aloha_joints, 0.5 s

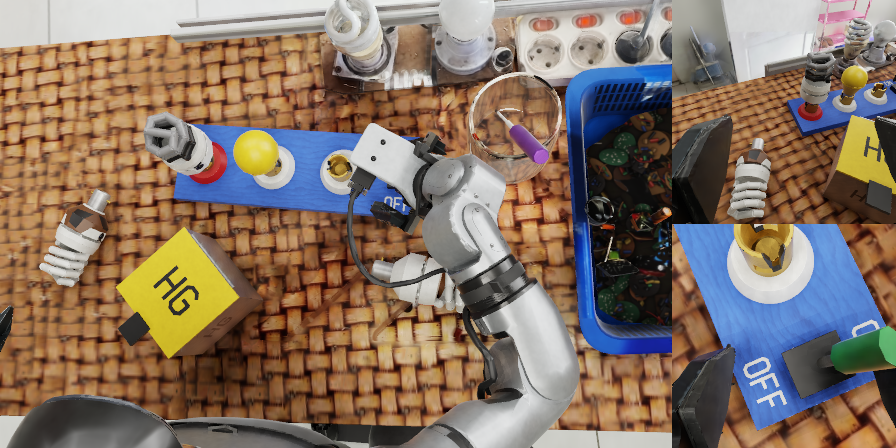R joints -44 -44 27 -1 12 54 55, 322 -113 40, 24 51 -83, 89 -46 -2, 73. L joints 14 45 96 -45 -39 82 -78, 161 275 242, 88 -39 -27, -39 -92 5, 80. Camera 145 -202 853, 15 19 -97, 4 -98 -18
[0.236, 0.787, 1.668, -0.783, -0.688, 1.425, -1.359, 1.00, -0.775, -0.762, 0.468, -0.010, 0.218, 0.938, 0.962, 0.92]

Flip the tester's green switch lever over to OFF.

[0.236, 0.787, 1.668, -0.783, -0.688, 1.425, -1.359, 1.00, -0.701, -0.789, 0.418, -0.192, 0.239, 1.024, 0.930, 0.90]
